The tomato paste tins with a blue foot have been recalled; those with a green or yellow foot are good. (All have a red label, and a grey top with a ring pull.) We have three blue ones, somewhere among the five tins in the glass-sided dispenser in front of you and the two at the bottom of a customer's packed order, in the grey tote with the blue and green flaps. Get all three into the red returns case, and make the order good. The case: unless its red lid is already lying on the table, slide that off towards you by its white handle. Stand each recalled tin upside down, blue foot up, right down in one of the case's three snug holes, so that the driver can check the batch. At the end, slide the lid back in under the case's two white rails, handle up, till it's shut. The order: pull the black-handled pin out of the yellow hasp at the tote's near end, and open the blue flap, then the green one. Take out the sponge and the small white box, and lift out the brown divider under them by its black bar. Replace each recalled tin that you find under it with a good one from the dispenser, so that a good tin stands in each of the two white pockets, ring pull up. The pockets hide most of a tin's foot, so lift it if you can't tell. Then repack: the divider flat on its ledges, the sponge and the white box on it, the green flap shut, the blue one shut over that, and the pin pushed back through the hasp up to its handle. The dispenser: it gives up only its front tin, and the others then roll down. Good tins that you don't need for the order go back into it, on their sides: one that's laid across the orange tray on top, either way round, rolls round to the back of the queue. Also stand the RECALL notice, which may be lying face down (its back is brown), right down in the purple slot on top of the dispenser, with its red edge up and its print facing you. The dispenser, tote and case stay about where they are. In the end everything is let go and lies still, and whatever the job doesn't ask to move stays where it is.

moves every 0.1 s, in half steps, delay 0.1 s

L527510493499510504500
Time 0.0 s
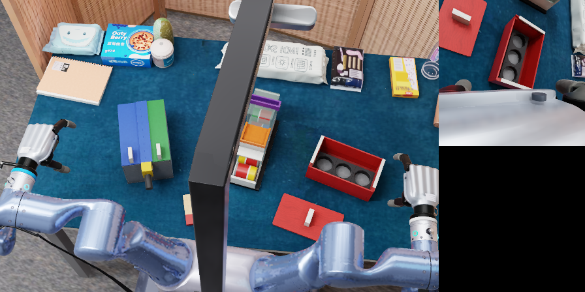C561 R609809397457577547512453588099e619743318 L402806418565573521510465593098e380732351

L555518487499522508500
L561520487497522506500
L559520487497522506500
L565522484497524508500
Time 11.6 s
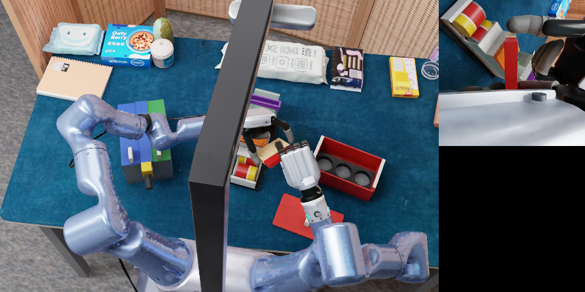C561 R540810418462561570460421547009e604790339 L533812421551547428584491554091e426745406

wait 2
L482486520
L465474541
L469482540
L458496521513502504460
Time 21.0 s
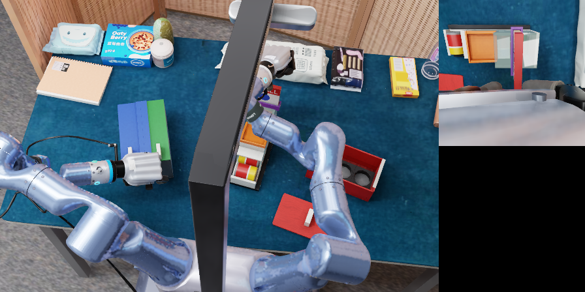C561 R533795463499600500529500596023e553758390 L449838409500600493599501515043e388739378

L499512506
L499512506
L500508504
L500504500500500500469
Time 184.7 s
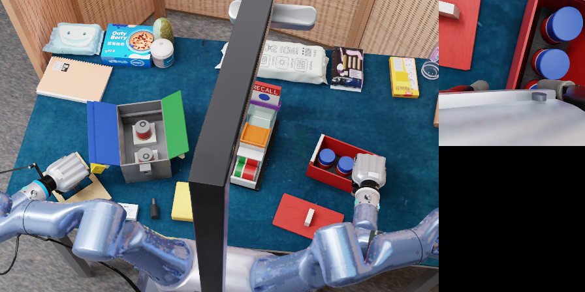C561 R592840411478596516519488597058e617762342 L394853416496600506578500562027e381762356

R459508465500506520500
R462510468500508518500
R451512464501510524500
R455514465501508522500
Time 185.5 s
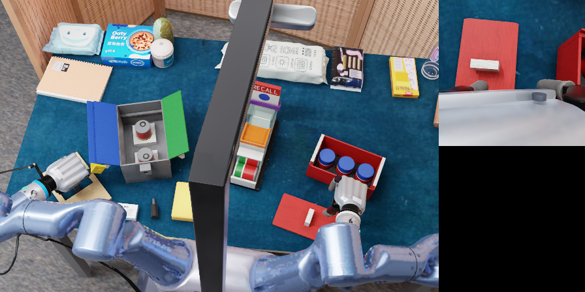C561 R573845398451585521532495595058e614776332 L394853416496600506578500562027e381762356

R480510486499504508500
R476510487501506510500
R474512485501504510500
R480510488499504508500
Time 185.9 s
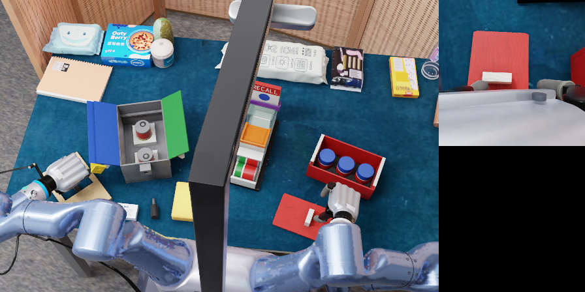C561 R568847395446581523535497594058e611781329 L394853416496600506578500562027e381762356

R485508490499502506500
R487508492501502506500
R489508491501502506500
R489508491499502506500
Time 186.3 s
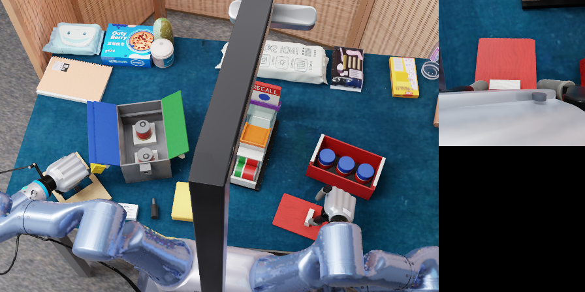C561 R565848393442578524536499593058e610784328 L394853416496600506578500562027e381762356

R487506492
R489506493500502504500
R496504497
hold
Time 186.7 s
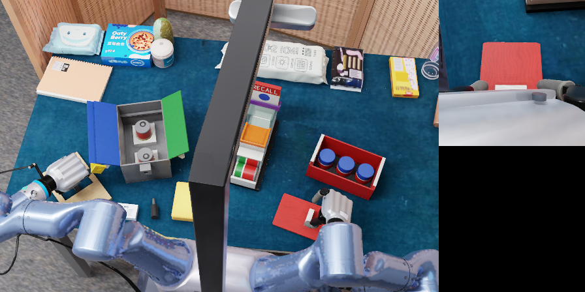C561 R562849392440577524537500593058e609786327 L394853416496600506578500562027e381762356

hold
hold
R500524498
R500544498
R500534498
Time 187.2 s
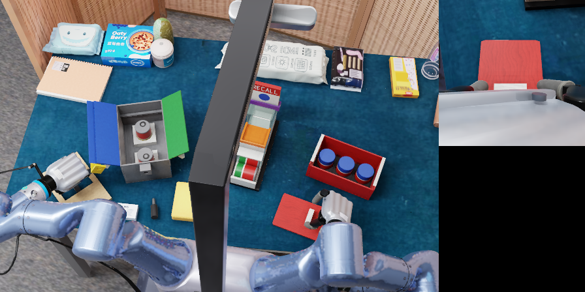C561 R563853392440576525538499593058e608787326 L394853416496600506578500562027e381762356

R498522500
R498522500
R498516500500500500460
R500506500500500500460
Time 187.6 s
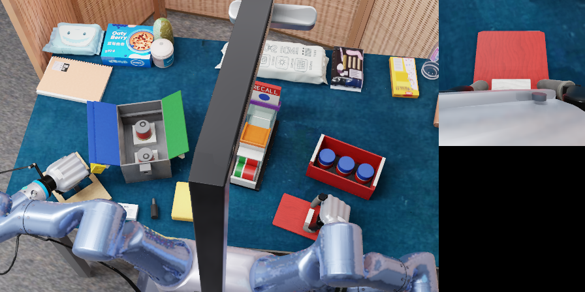C561 R563858392440576525538500593051e606789326 L394853416496600506578500562027e381762356

R500500500500500500480
R500500500500500500482
R500500500500500500482
R500500500500500500482
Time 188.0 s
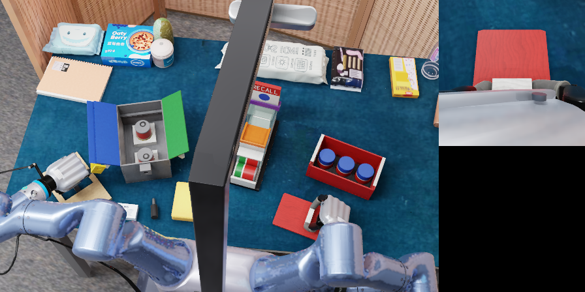C561 R563858392440576525538500593043e606789326 L394853416496600506578500562027e381762356

R500490500
R500478500
R502464500
R502456500
R502472502
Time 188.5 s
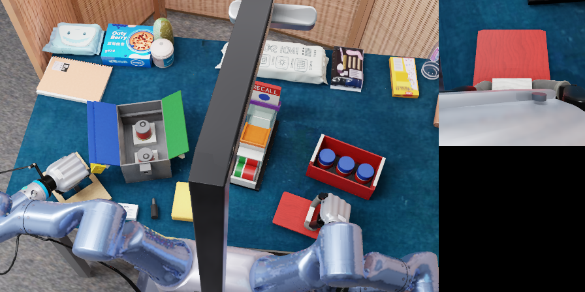C561 R562853392440577524537500593043e607788326 L394853416496600506578500562027e381762356

R502490502
hold
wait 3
R533474526496502500490
R566450548494504503490
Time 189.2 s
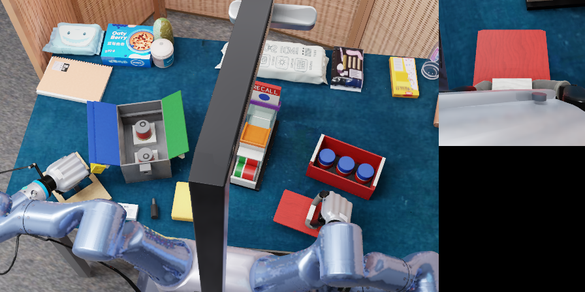C561 R564850392440576524538501593043e609784327 L394853416496600506578500562027e381762356

R582436560494506503490
R578440557492506503490
R545464535
R511490511
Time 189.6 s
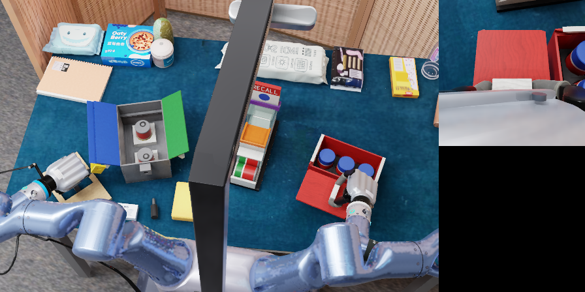C561 R579839403440577524542505591043e618766333 L394853416496600506578500562027e381762356

R494504497
hold
hold
R501504510
R506510519502498500490
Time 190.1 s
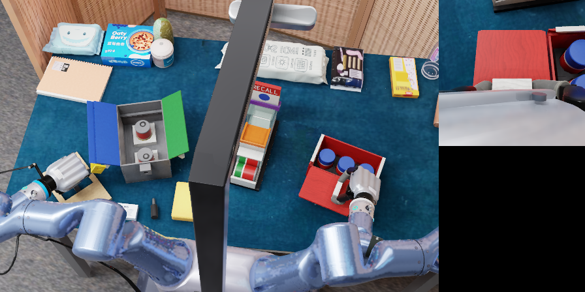C561 R579839404440576523542506591043e618763334 L394853416496600506578500562027e381762356

R508510519
R504512514
R504506516
R506504519502500498490
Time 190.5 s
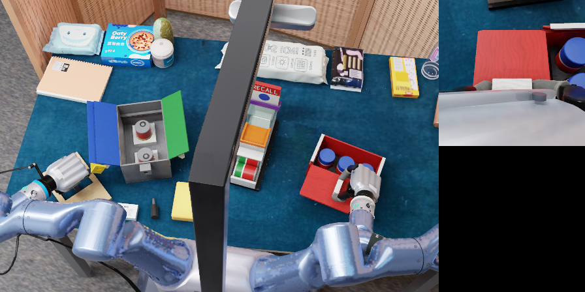C561 R581840407440576523541504591043e618764335 L394853416496600506578500562027e381762356

R511504523504500498490
R511504525506500497490
R519504538506500497490
R522502550
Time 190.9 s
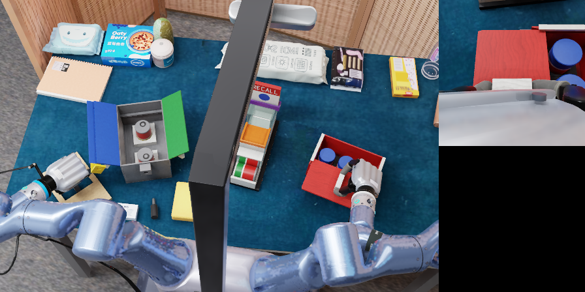C561 R583841412441576526541501591043e617764337 L394853416496600506578500562027e381762356

R524502551
R522500546
R519500536
R513500525
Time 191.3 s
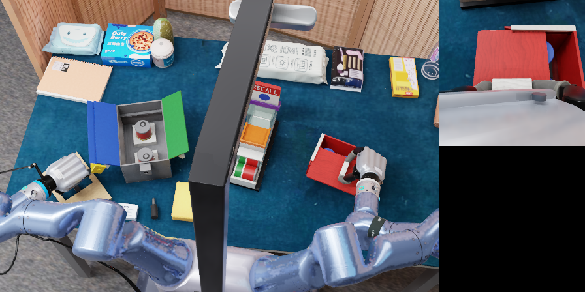C561 R587841421441576527541500591043e617762342 L394853416496600506578500562027e381762356

R511500521
R510500519
R510500517
R508500515
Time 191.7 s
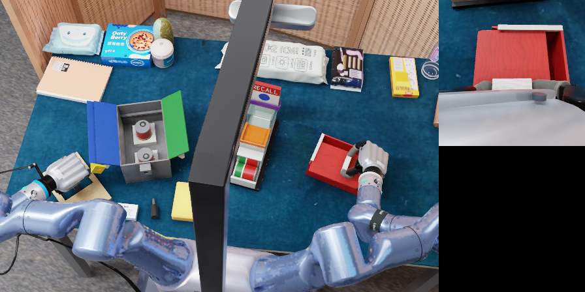C561 R589841425441576526541500591043e617761344 L394853416496600506578500562027e381762356

R508500515
R508500515
R508500515
R505500511
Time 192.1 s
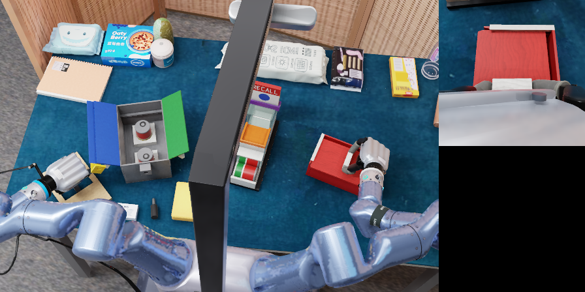C561 R590841428441576527541500591043e616760346 L394853416496600506578500562027e381762356

R505500505
hold
hold
hold
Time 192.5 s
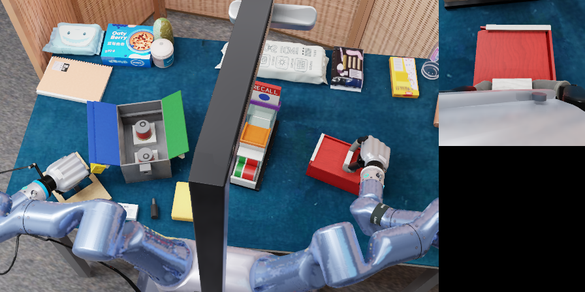C561 R591841429441576526541500591043e616760346 L394853416496600506578500562027e381762356

R502500504
R503500506
R502500504502500498523
R502500502502500498523
R502500502500500500513
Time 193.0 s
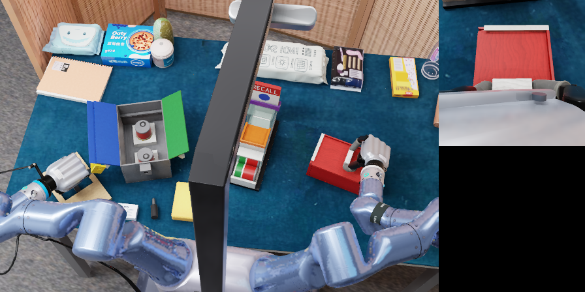C561 R591841430441577527541499591047e616760346 L394853416496600506578500562027e381762356

R502502500500500500505
hold
hold
hold
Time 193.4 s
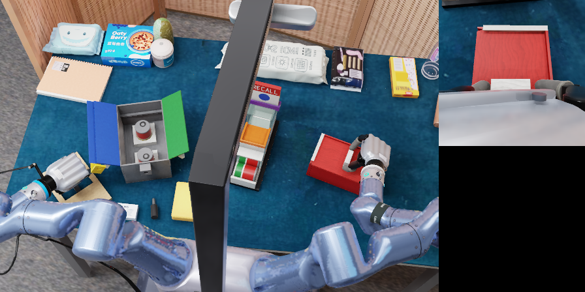C561 R591841430442577527541499591053e616760346 L394853416496600506578500562027e381762356

R500488498
R500476498
R502462500
R500454502
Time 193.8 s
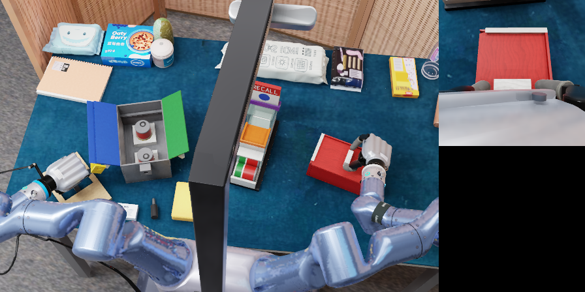C561 R591838429442577527541499591053e616758346 L394853416496600506578500562027e381762356

R499468504
R498488502
hold
hold
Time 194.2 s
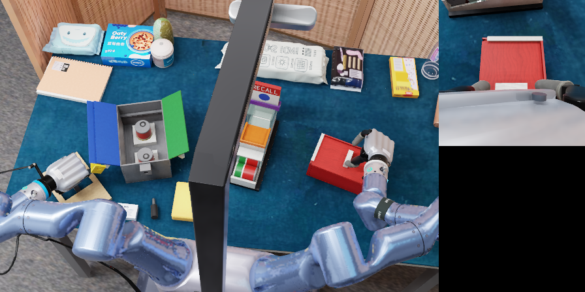C561 R591833430442576527541499591053e617753346 L394853416496600506578500562027e381763356

hold
L500524500
L500544500
L498534500
L494522501
L498522500
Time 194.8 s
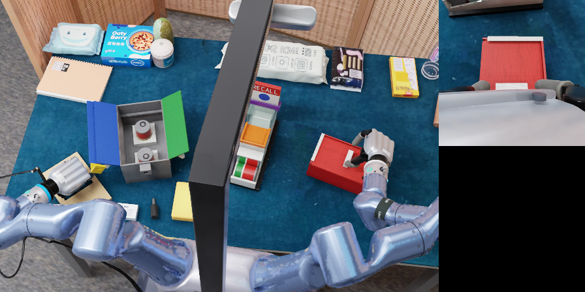C561 R591833430442577527541499591053e617753346 L394860416496600506578499562027e383769356

L502516500498500502475
L500506500498500502475
L500500500500500500492
L502500500500500498492
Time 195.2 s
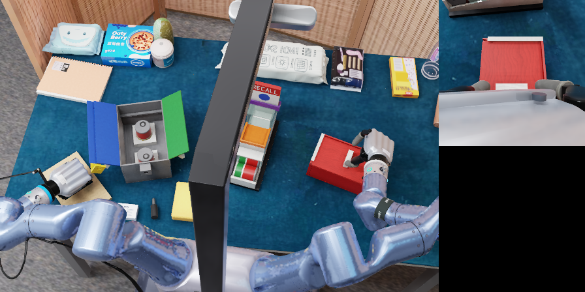C561 R591833430442577527541499591054e617753346 L394862417495600505578501562013e384771356

L500500500500500500492
L500490500
L502480500
L502464500
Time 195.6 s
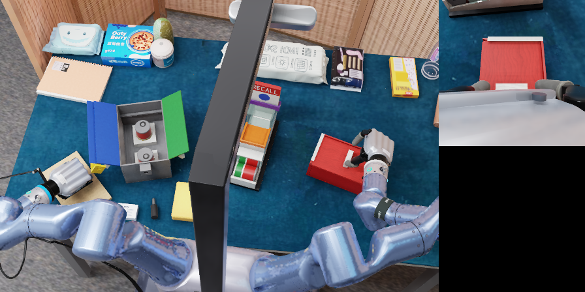C561 R591833430442577527541499591054e617753346 L393861417495600505578501562013e383770356

L504456500
L504472500
L506492499
hold
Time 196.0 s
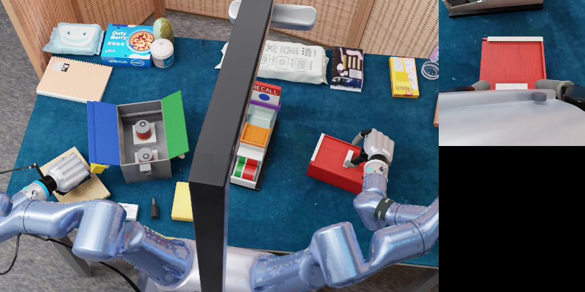C561 R591833430442577527541499591054e617753346 L394854417495600505578501562013e381762356

hold
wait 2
L477456507492504503492
L453414512485510508492
L449392524487512510492
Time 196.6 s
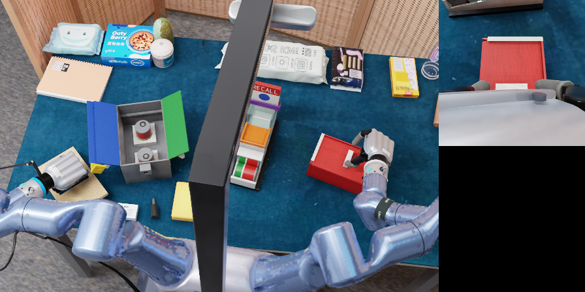C561 R591833430442577527541499591054e617753346 L390849417494600501579504561013e381757358

L466400520489514507492
L477400527495514507492
L482400532499512506492
L500408536502514504492
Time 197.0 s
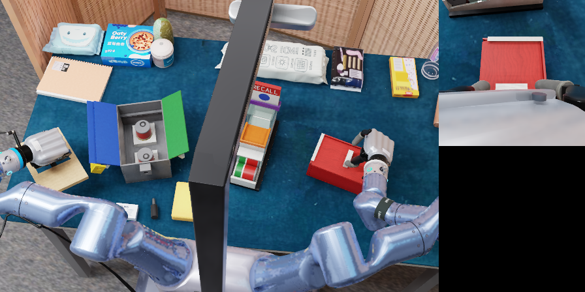C561 R591833430442577527541499591054e617753346 L383828422489599495583512554013e382740363

L515416538504514503492
L535438538508514501492
L549456538510514499492
L544476527506510497492
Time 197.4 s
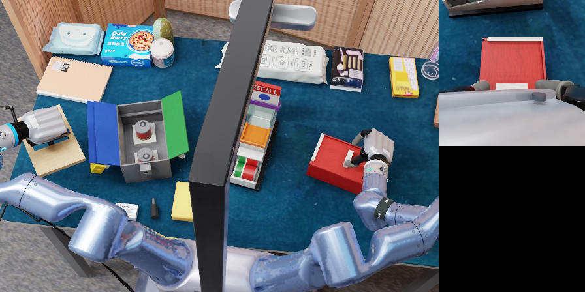C561 R591833430442577527541499591054e617753346 L387813429487599500588512547013e384731366

L546486527506510499492
L558494527506512499492
L559496525506510497492
L557506521504510500492
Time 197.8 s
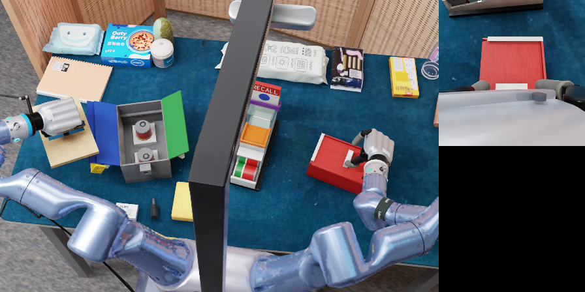C561 R591833430442577527541499591054e617753346 L397810435488599506591509540013e386728369

L563516520502510500492
L571520522502512500492
L571526520500512500492
L571528518500512500492
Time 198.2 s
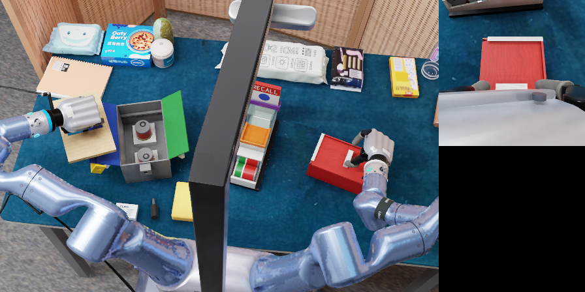C561 R591833430442577527541499591054e617753346 L409813439488599509594509534013e388728372

L571528518500512500492
L550520512500508500492
L550520512500508500492
L558526515500510500492
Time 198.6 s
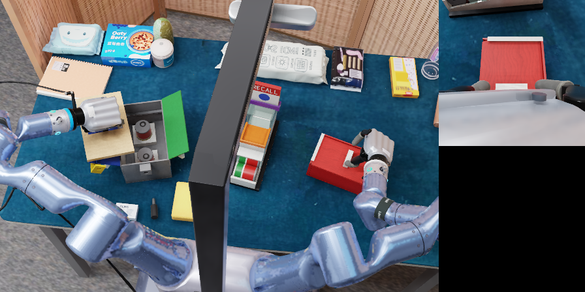C561 R591833430442577527541499591054e617753346 L421818442488599510596509528013e390730377

L568528516500512500492
L548520512502508500492
L540516511502506500492
L537516510500506500492
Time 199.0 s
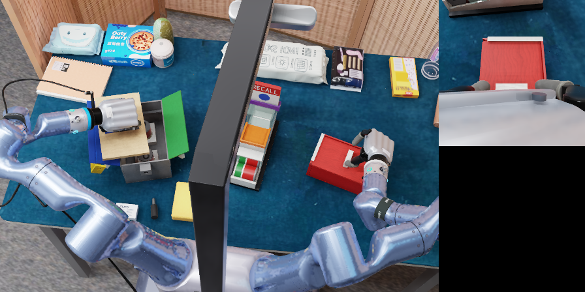C561 R591833430442577527541499591054e617753346 L431823445488599511597509522013e392733381

L537512510500506500492
L529510507500506500492
L523510505
L519508506
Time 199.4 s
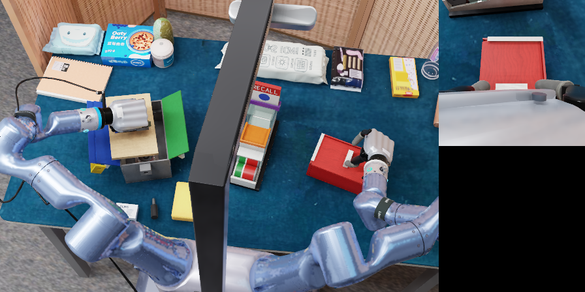C561 R591833430442577527541499591054e617753346 L437825447489599512598509518013e394735384

L515506506500502502492
L517506504
L517506504500504500492
L517506504
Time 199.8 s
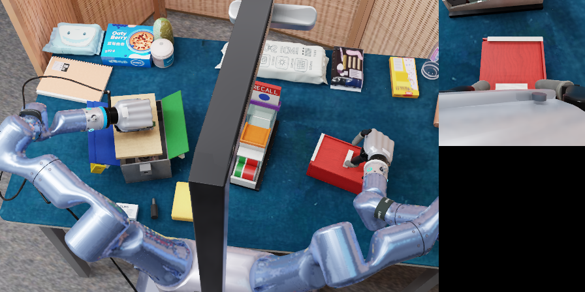C561 R591833430442577527541499591054e617753346 L440827448488599512598510517013e395736385

L513504504
L506502501
hold
hold
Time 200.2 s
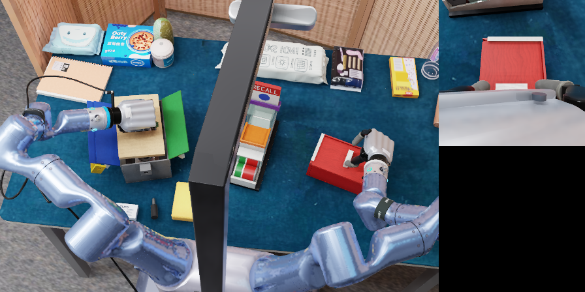C561 R591833430442577527541499591054e617753346 L442827448488599512598510516013e395737386

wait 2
L502510502
L502522502500500498492
L500524500
L496520500
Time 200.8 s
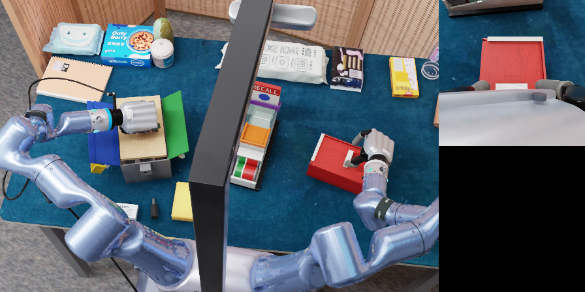C561 R591833430442577527541499591054e617753346 L443830448489599512598509516013e395739387

L502512498
L505508493500500498492
L505510495497500492492
L501514496495500489492
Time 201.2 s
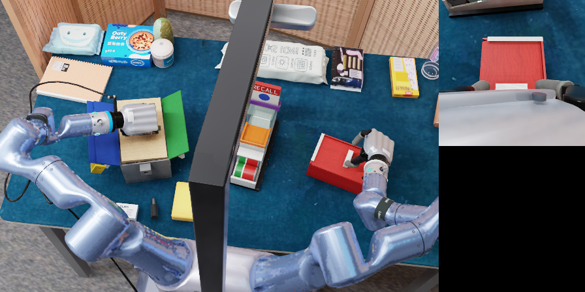C561 R591833430442577527541499591054e617753346 L443832448490599512598508516013e395742387

L500516498494500487492
L498520498492500487492
L496522499495502493492
L494522501
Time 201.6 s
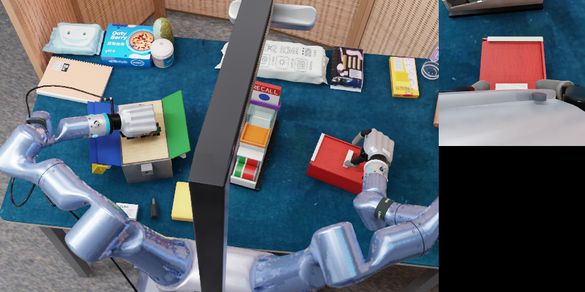C561 R591833430442577527541499591054e617753346 L443836447499600507599500516013e396750388

L496524500
L496526499
L494522499
L494518499
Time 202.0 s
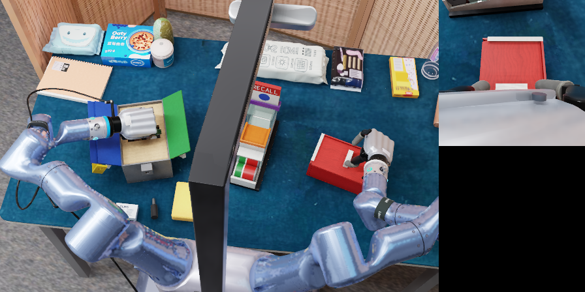C561 R591833430442577527541499591054e617753346 L443840448500600507599499515013e397755389

L496516499
L496516499
L496518499
L496518499
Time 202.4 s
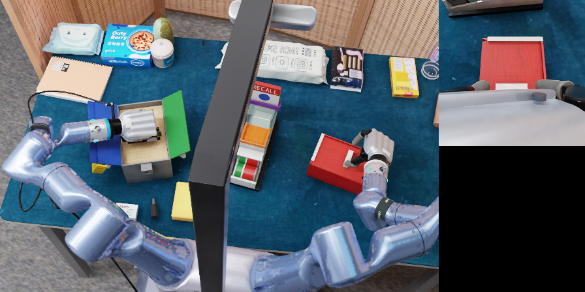C561 R591833430442577527541499591054e617753346 L443843448500600507599499515013e398758389

L496512499
L496506499
L496502499
L496502499
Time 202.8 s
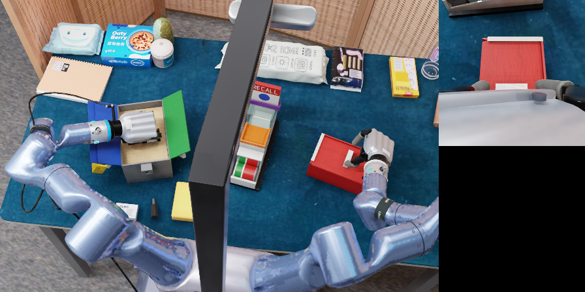C561 R591833430442577527541499591054e617753346 L443844448500600507599499515013e398760389

L496502499
L496502499
L496502499
L496502499
L498502498
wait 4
L498502500500500500519
L498502500500500500519
L498502500500500500512
hold
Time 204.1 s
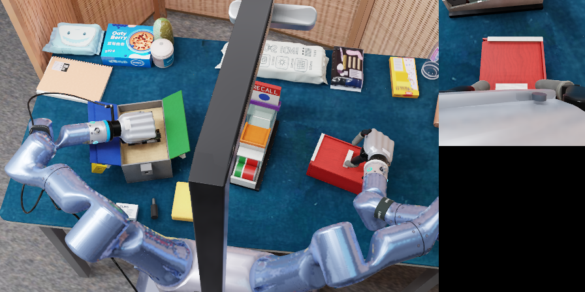C561 R591833430442577527541499591054e617753346 L442845448499600507599500515020e398760389

L504500500
L504498500
L504478500
L500456500
L502436502
